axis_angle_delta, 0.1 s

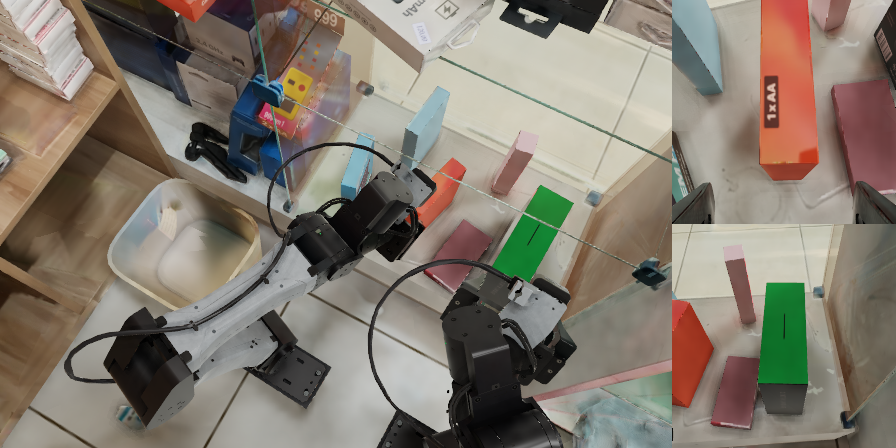R 193 -114 317, 85 0 -53, -1 -100 -1, 98. L 283 81 172, 68 -16 -71, -23 -97 0, 59. Camera -73 -11 1065, 30 18 -94, 51 -86 0

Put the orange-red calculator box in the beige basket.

left position: 0.7 0.1 -0.6; rotation: 0.23 0.96 0.13 3.8; gripper: 5.9
